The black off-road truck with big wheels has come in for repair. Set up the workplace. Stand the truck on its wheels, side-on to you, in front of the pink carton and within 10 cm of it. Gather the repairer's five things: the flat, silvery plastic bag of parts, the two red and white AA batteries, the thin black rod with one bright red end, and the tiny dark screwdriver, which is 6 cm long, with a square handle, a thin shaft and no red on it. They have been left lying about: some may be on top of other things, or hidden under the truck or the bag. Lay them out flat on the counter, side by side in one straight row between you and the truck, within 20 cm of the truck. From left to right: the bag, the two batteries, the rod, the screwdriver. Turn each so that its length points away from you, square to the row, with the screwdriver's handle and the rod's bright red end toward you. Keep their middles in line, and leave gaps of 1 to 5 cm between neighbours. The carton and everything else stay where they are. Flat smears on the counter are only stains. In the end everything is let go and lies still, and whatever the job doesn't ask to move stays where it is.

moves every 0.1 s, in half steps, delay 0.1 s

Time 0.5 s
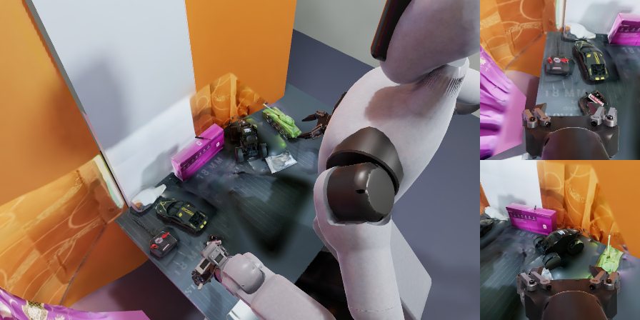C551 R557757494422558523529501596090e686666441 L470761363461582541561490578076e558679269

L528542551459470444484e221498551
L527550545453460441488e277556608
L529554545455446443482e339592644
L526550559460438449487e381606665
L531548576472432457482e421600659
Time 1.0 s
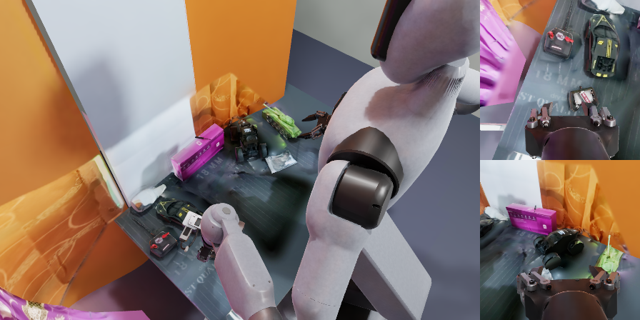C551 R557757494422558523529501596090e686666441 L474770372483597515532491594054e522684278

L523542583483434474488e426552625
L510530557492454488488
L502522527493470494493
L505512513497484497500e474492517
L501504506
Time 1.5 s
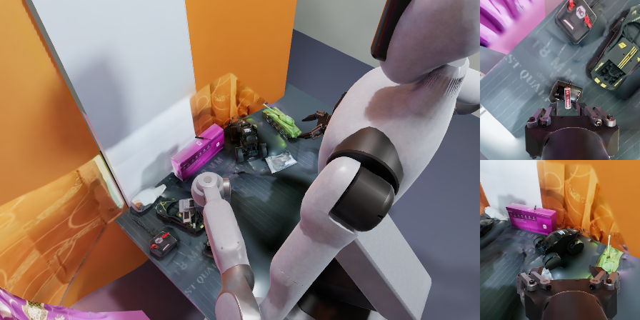C551 R557757494422558523529501596090e686666441 L479778386498600500486500599034e508695302

hold
hold
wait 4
L500518500
L502538500499498504500
L504546499e489494502
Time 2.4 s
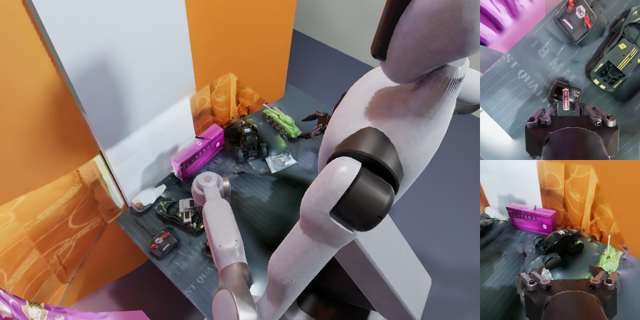C551 R557757494422558523529501596090e686666441 L477781386495600500485500599034e506695302

L510546500e483488503
L495530493
L497520495
L498512500
L502510502e480486500
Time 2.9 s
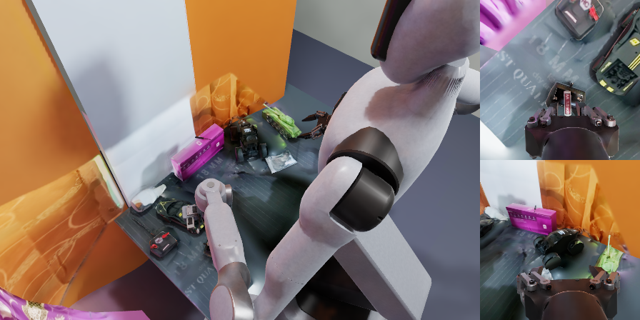C551 R557757494422558523529501596090e686666441 L478788386496600499485500599034e504694303

L503506503500502502466e480484500
L497500495500502502466
L500500500500500500478
L500498502500500500487
L500498502500500500487
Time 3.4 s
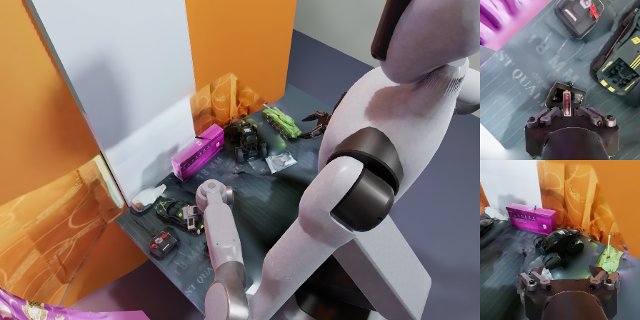C551 R557757494422558523529501596090e686666441 L479789386495600499485500599013e502692303

L500500502500500500487
L500474502
L500448502
L495440505
L495446503e470466487
L498470502e473472490
L496490499
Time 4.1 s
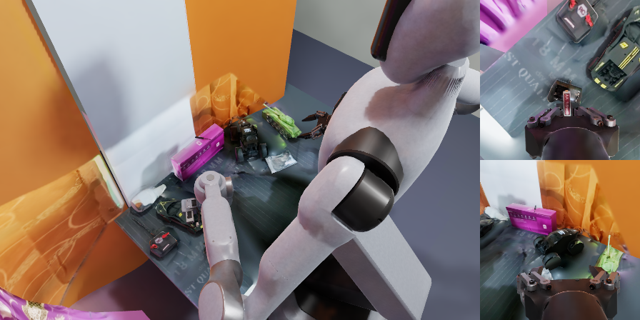C551 R557757494422558523529501596090e686666441 L478778386495600499485500599013e498688302

L504502499
hold
hold
L517502518500508500490
L531504539500518500490
L553508570500528498490
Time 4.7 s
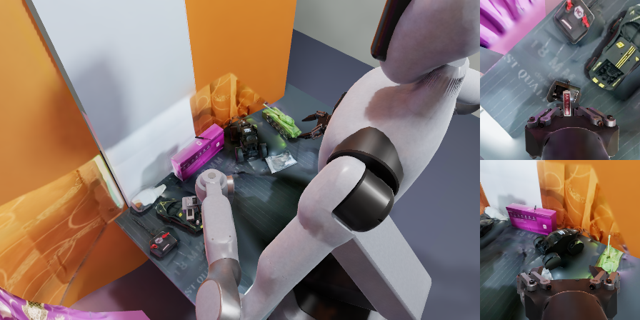C551 R557757494422558523529501596090e686666441 L481779390495600499491500600013e496688306

L562510585499534496490e474514576
L568512592499538496490e469508588
L561512589498538500490
L563514589500536500490
L565514589500536498490
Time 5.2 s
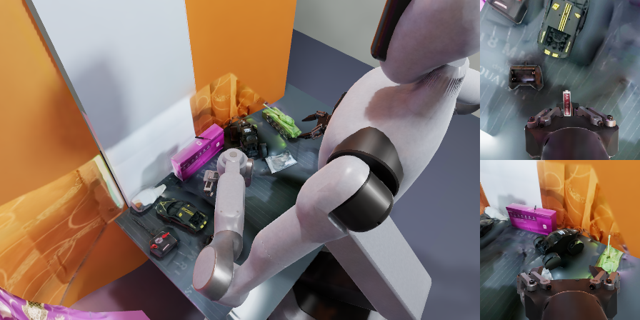C551 R557757494422558523529501596090e686666441 L496781410497600500520500598013e493692323

L563514587498538498490e485498601
L563512589498536498490e482488606
L549530576498532500490
L544550564500528500490
L522556531498514502490
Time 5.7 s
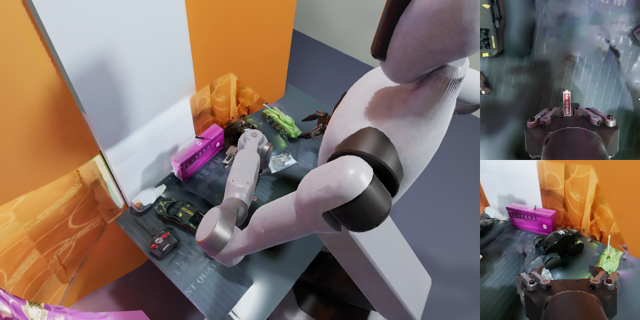C551 R557757494422558523529501596090e686666441 L512786432500600501550499587013e492693346

L506550509e497492532
L498538498e488486518
L495522497
L498514500
L500510502
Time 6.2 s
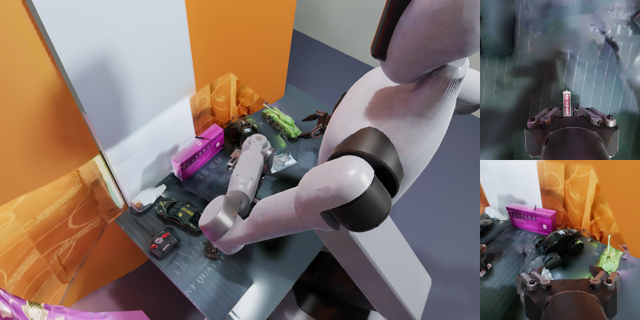C551 R557757494422558523529501596090e686666441 L513795435499600500553500585013e493693353

L502506500500502500514e490490508
L502504500500502500514e491490506
L498500502500502500511
hold
hold
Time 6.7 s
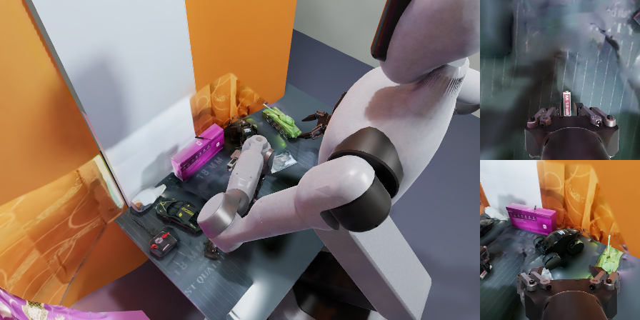C551 R557757494422558523529501596090e685666443 L514796435500600500553500585025e491692353

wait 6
R487504503503494486500 L498474500
R474506507506488473500 L498448498
R447498511511478459500 L482424478509502508500
R437502509511472449500 L471414455514504513500
R428496513511466449500 L461432424519508516508e448448391
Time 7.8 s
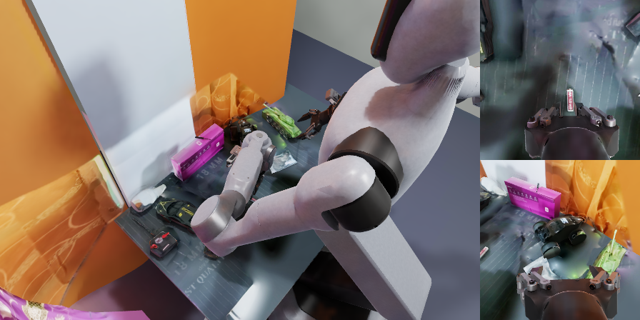C551 R552760496441579518515489598090e676666461 L510784430495600504554500584025e487687344

R428498513507464448500e330390773 L457452413524510520508e458444370
R441502526508458451500e281316770 L455466394522510523509
R486512528509470457500e328340686 L485480437512506511505
R504516566514466444500e273296673 L487480438510506510500
R523512585517476448500e311314632 L484482462510506510500
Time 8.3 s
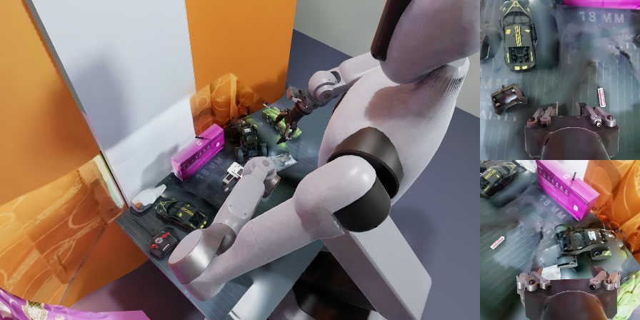C551 R533760487454589503488490599090e650660496 L500775413481596521560495580036e481677319

R520512608523460441500e272290619 L477484428510506512505
R515508634530444435500e240278598 L463472423519508518505
R503504650536426436500e228278575 L454474388518506522508
R497496677541412439500e224278548 L461470394520508523506e549424365
R490486700548402449500e245286517 L460472391518508522508e557420377
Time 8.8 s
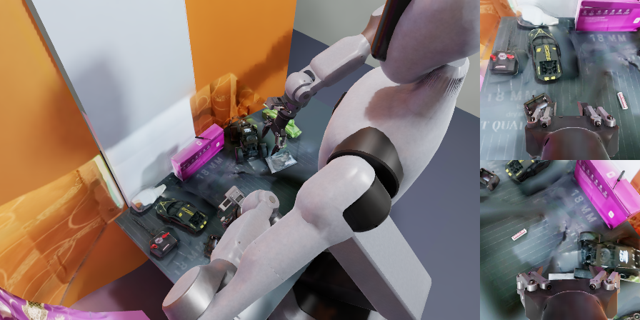C551 R525766476471595489458498591090e620647511 L489768395466587537566494575043e485663294

R482476701548400459500e277314492 L457472393518506522505
R472472672540406474500e330366472 L453472394517504524507
R456482601523428488500 L456474390515504524505
R472512525504436489500 L454476390513504523508
R462508516504436493500 L452478390513504523506
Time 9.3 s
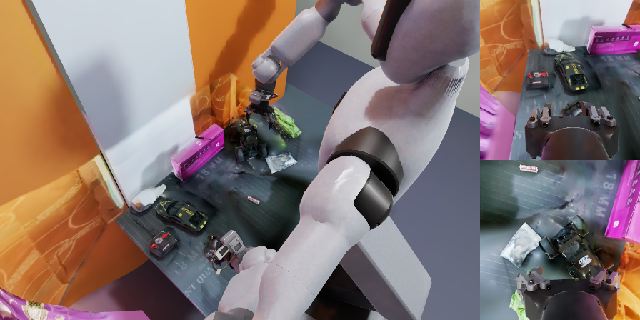C551 R517765502497600500404497529090e578621509 L474758369450566556572496569055e498641271

R459506520503438495500 L463486412510504519505
R461508518501438494500e455514482 L471494433505502513500
R470506516501454494500e470518487 L486496468503500507500
R478506510501470496500 L497502485
R485502503500484500500 L503500497
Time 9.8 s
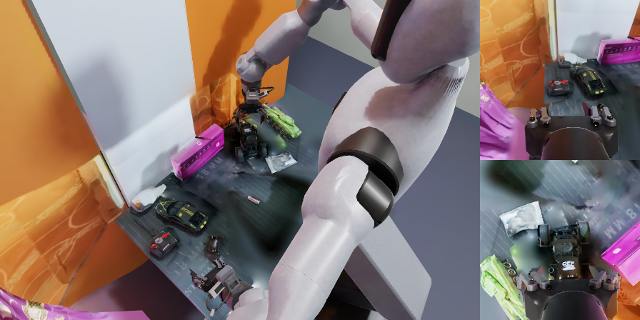C551 R509767505501600501402501482090e567622505 L468756356445557561574500568059e502633267

R496502501
hold
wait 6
R498526500500502500500
R498554498500504500500
R499568494
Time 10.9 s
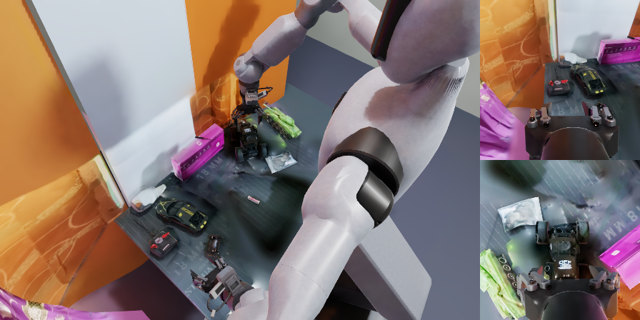C551 R509772506501600501402501482090e565626503 L469756356445557561574500568059e502633267

R495564495
R494556499
R495550497
R494526499500500500460
R495506497500500500460e504514501
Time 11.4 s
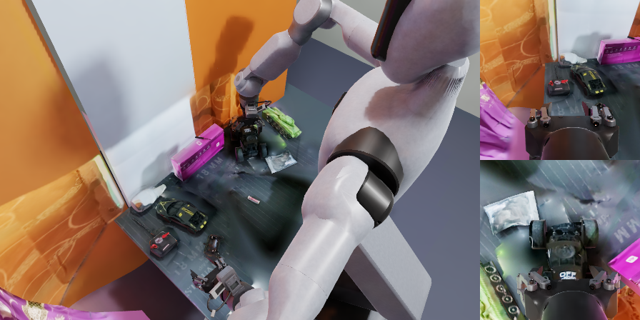C551 R509785505501600500402501482084e561636501 L469756356445557561574500568059e502633267

R492498498500500500460e507506504
R500500498500502500460
R498500500500502500460
R498500500500500500460
R498474500
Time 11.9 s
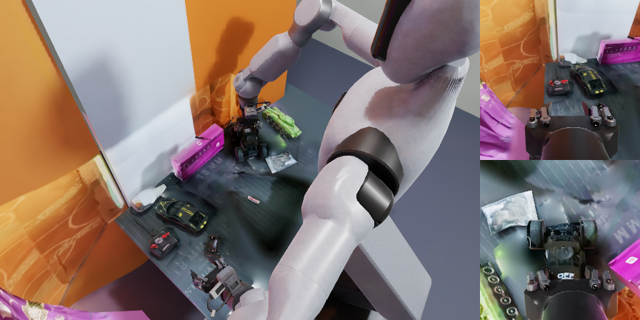C551 R508785505501600500402501482065e562637502 L469756356445557561574500568059e502633267

R498450500
R493438503
R493442503
R498466500
R496486499
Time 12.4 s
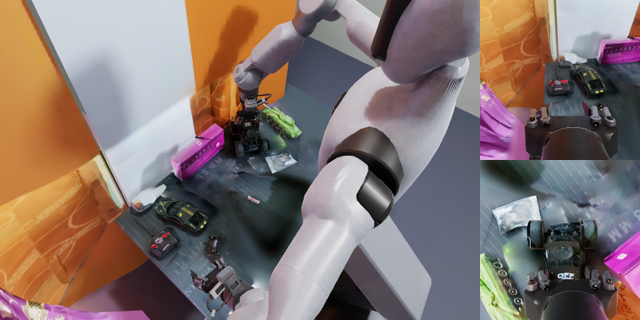C551 R508774505501600501402501482065e564630503 L469756356445557561574500568059e502633267

hold
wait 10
R499500485500510500490
R498500471500522500490
R495500448498532500490
R496502434498538500490
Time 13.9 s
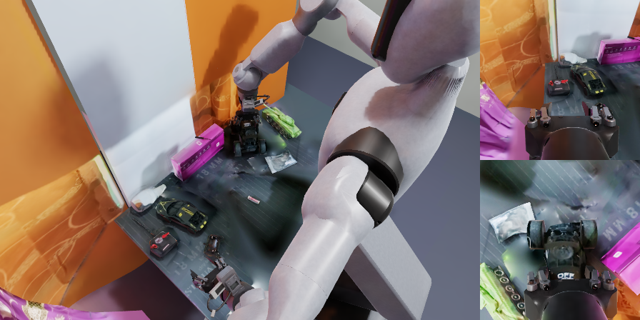C551 R507774502501600501400501494065e564629504 L469756356445557561574500568059e502633267

R491502427498540500490
R485502425500542500490
R473500427500542502490e493532494
R466502427498540502490e490536492
R451502424498540502490
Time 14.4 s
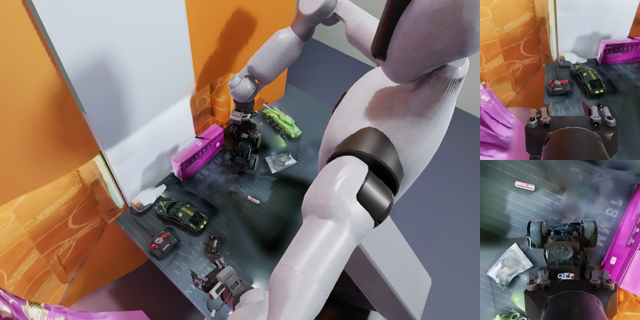C551 R502773484501600500407501538065e561634501 L469756356445557561574500568059e502633267

R437500421498538500490
R426500417498524500490
R423500418500512502490
R433522429e434524443
R445544441e438530438
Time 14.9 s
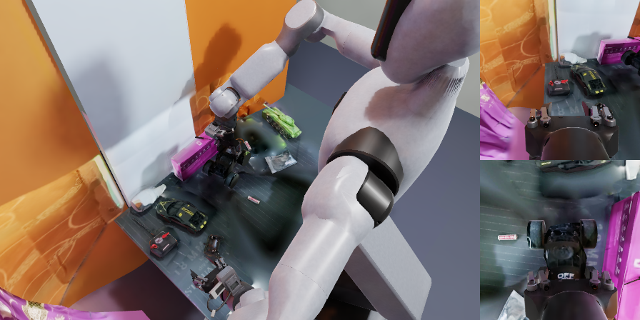C551 R485774463501600499417501556065e551643493 L469756356445557561574500568059e502633267

R474554476
R495550497
R503536507
R502524500
R498514500e486498487
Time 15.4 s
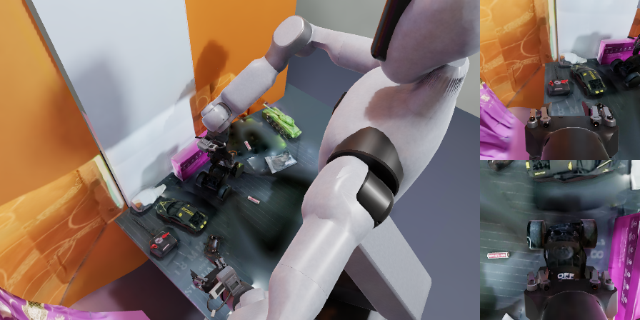C551 R482783460501600499417501556065e544648486 L469756356445557561574500568059e502633267

R500512500e486494487
R500506502502498500525
R499504504502498500525
R500502502500498500522
R502504500500498500506
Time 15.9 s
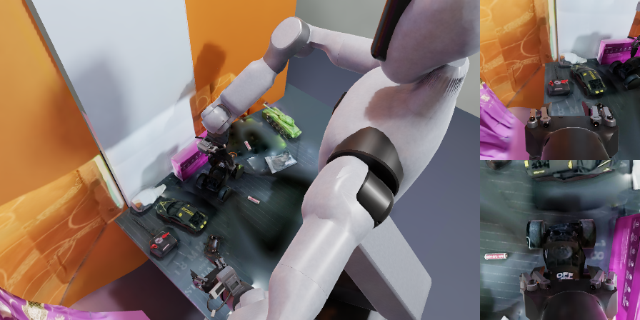C551 R482784460501600499417501555086e543648484 L469756356445557561574500568059e502633267

R502504500
R502504500
R502504498
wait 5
R500476500
R500450500
R497426503
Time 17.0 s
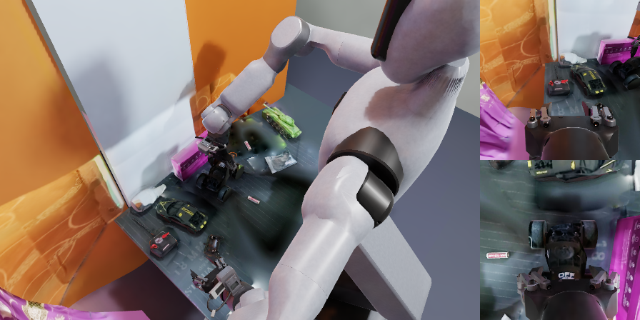C551 R482781460501600500416501554089e544643486 L469756356445557561574500568059e502633267

R498416502
R521416507500506500500
R542420513500512500500e521402525
R578468529500518500500
R600510540500522498500
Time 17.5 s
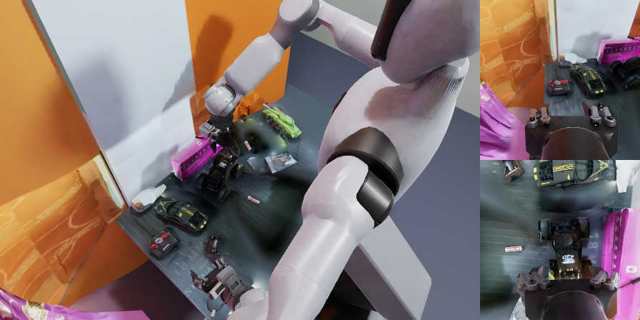C551 R487764462500600500420500560089e548629492 L469756356445557561574500568059e502633267

R623536538499526496500e558490545
R611532534500524498500e560496543
R611532536498524498500
R611536534498526498500
R612542532498526498500e562508534
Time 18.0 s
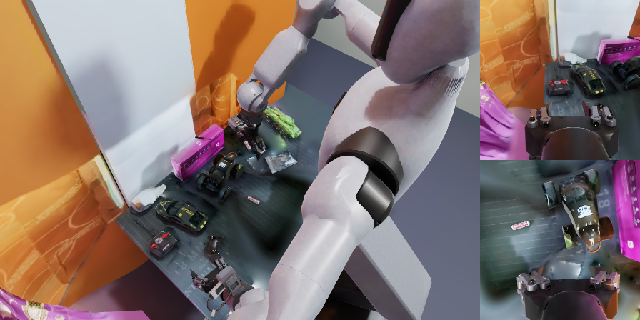C551 R513771473500600500436500577089e564627503 L469756356445557561574500568059e502633267

R609542527497524497500e552502525
R607538535498524498500
R605538537500524500500
R585532522498518498500
R563522511498514498500e508492502
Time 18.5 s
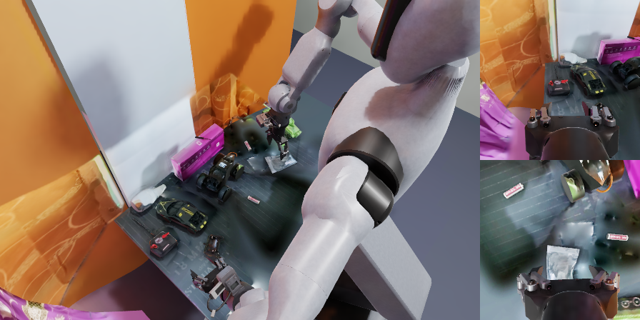C551 R541783482501600499454501589089e579630510 L469756356445557561574500568059e502633267

R525508505500508500500e489484496
R513500505
hold
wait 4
R498522500500500500492
R498546498500498500492
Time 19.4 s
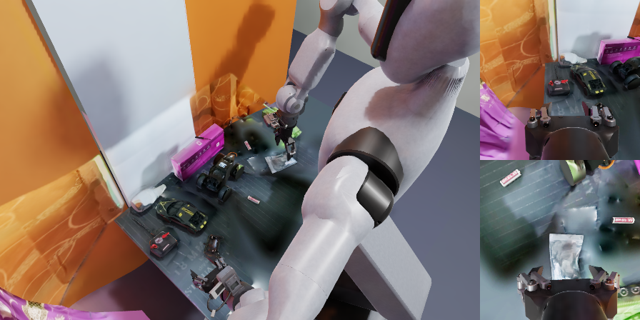C551 R545784483501600499457501590088e579630510 L469756356445557561574500568059e502633267

R499560496500498500488
R498560500500498500492e461540483
R496546501500498500495e464526484
R501532504
R503520503
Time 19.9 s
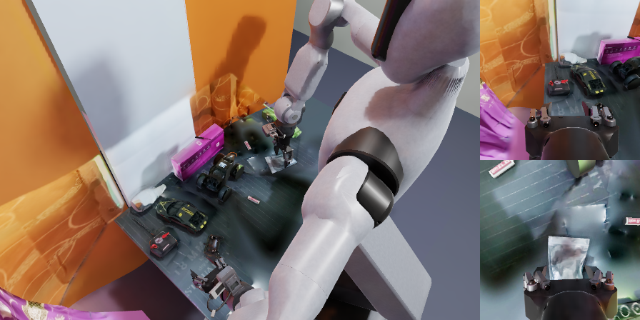C551 R544796482501600499456501590075e572638507 L469756356445557561574500568059e502633267

R502512500
R500504498500500502481
R500500498500500502481e485492495
R502500500500500500460e485492495
R499502506502500500460
